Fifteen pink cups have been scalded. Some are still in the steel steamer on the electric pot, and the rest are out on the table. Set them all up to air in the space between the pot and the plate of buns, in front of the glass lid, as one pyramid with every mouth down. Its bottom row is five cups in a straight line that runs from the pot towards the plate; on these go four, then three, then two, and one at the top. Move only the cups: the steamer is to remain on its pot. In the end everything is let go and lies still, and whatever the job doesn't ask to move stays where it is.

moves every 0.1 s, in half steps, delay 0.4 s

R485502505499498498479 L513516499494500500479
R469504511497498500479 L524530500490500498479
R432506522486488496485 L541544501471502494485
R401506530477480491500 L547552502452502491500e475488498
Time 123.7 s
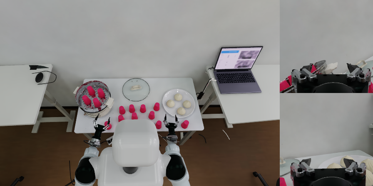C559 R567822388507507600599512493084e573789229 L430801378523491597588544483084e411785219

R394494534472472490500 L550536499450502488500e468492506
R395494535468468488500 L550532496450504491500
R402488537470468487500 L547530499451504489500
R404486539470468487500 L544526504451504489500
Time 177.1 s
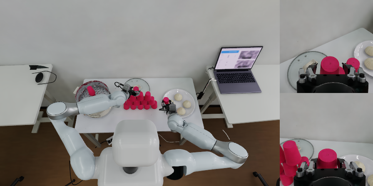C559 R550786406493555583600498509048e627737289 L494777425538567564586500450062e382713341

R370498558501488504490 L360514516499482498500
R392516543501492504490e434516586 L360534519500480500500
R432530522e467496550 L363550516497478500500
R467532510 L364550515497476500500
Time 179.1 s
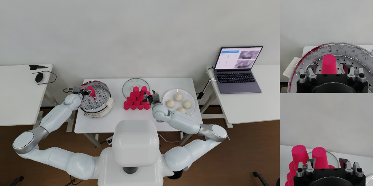C559 R521770413482554582598502521061e616745315 L388793434501568573600498500062e353720297

R598512463496510495500
R571510475498508494500
R532506488
R513506494
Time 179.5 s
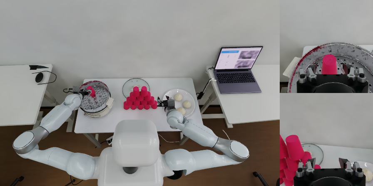C559 R546772402487556582599502514061e628730288 L388793434501568573600498500062e353720297

R502504496
R500504497
hold
hold
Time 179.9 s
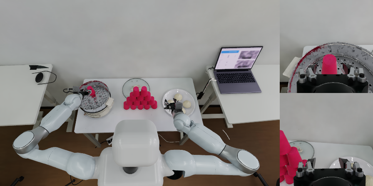C559 R557773398492557582600500510061e630721275 L388793434501568573600498500062e353720297

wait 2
L501510507
L502522514
L501548531
L500566545
L498564547
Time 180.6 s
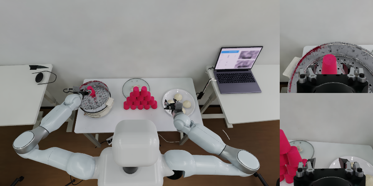C559 R557773398492558581600500510061e629721275 L388793434501568573600498500062e353720298

L494552542
L494530529498498501494
L493518517498498501494
L495506507500498500477
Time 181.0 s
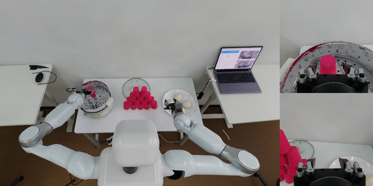C559 R557773398492558581600500510061e629721275 L389802441502568574600498499062e356722306

L498502501499500498480
L500500500499500498486
L499500498500500500491
L499500498500500500491
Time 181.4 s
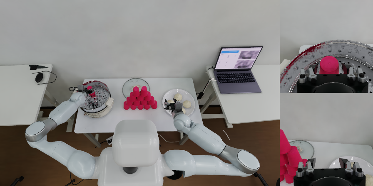C559 R557773398492558581600500510061e629721275 L389808446501568573600499500055e358723312

L499500498500500500491
L499486498
L499470498
L500440503
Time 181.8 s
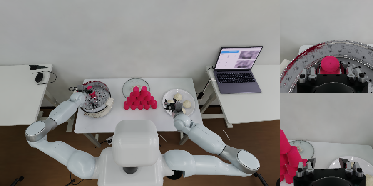C559 R557773398492558581600500510061e629721275 L388808447501568573600498500047e358723312

L501418504
L501428504
L501450504
L503478500
L501488502
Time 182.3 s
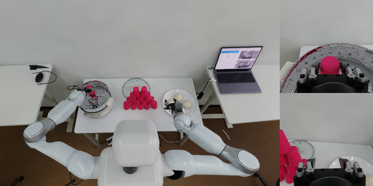C559 R557773398492558581600500510061e629721275 L388802446501569572600498500047e358722311

L500496500
hold
hold
hold
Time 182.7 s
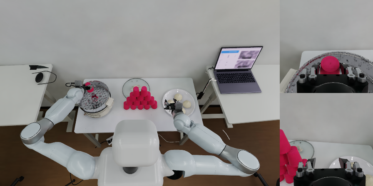C559 R557773398492558581600500510061e629721275 L389794446501568573600498500047e357720309

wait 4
L516492497
L530484495
L573462490500508500490
L605448483500512500490
L630434482502518499490
L636434480503520500490
L633432480503522500490
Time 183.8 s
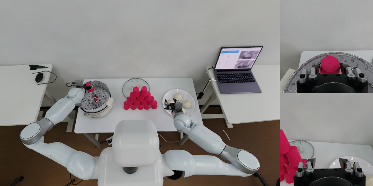C559 R557773398492558581600500510061e629721275 L392791445501569573600499500047e357719309

L636434477502524499490
L632432478503524500490
L633432480501524502490
L635432478501524502490
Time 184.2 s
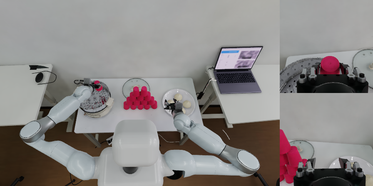C559 R557773398492558581600500510061e629721275 L415779441509568573599499489047e359716312

L630430479503524500490
L631436477503524500490
L629438478503522500490
L636450477503522500490e555448551
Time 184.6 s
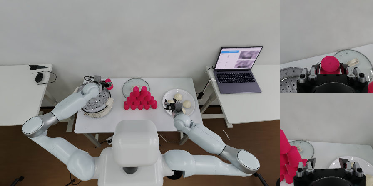C559 R557773398492558581600500510061e629721275 L441767437520568570596499473047e363711319

L639458477503520500490e563444551
L636478477501518502490
L633490480501516502490
L610510484500510500490
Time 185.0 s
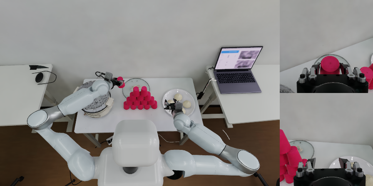C559 R557773398492558581600500510061e629721275 L468754432532567567591499458047e371705328

L587522488500506500490
L544536493e534488521
L519540497e518486508
L498530501
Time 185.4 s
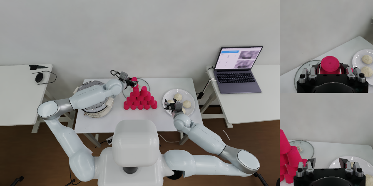C559 R557773398492558581600500510061e629721275 L495750427539567563585500447047e383697338

L502520499
L503508500500500500516
L503508500499500498516e504492499
L504504499499500498512e504490499
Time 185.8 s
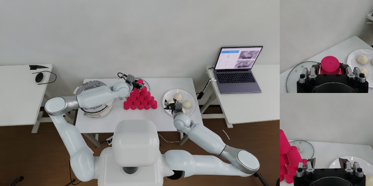C559 R557773398492558581600500510061e629721275 L503756426540567563584500446047e390696342

hold
hold
hold
hold
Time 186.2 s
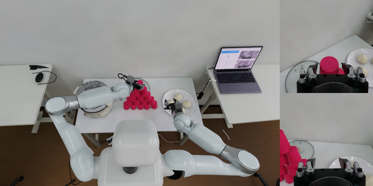C559 R557773398492558581600500510061e629721275 L503757426540567562584499446060e390695342

L493488492
L487474482
L468448454
L457430429
L451440416e438464429
L451462413e440474428
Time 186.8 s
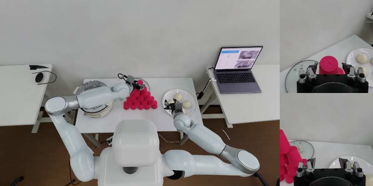C559 R557773398492558581600500510061e629721275 L503756425540567562584499446061e389694341

L461486433
L476492457
L492498478
L495500491e496490490
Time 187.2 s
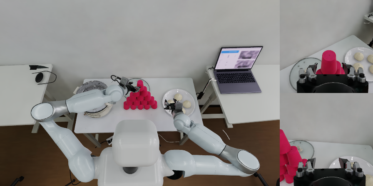C559 R557773398492558581600500510061e629721275 L494745412540567562585499447061e380689331

hold
hold
hold
L503500497
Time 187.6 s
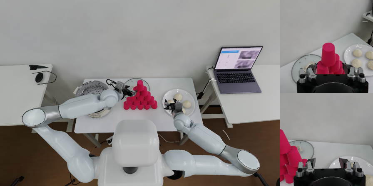C559 R557773398492558581600500510061e629721275 L489744404540567562584499446061e375688324

hold
hold
hold
hold
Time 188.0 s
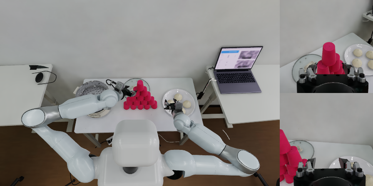C559 R557773398492558581600500510061e629721275 L489744404540567562584499446061e375687324

hold
hold
hold
hold
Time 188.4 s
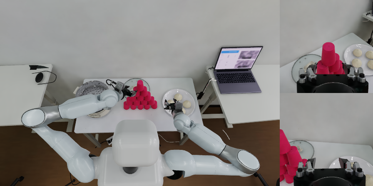C559 R557773398492558581600500510061e629721275 L489744404540567562584499446061e375687324

hold
hold
hold
hold
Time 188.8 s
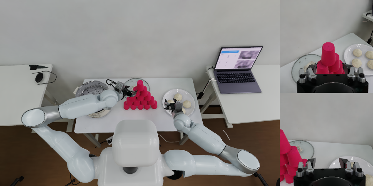C559 R557773398492558581600500510061e629721275 L489744404540567562584499446061e375687324

hold
hold
hold
hold
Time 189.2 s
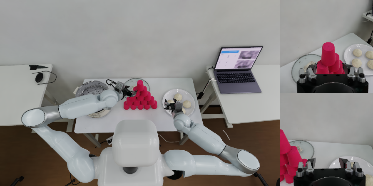C559 R557773398492558581600500510061e629721275 L489744404540567562584499446061e375687324

done
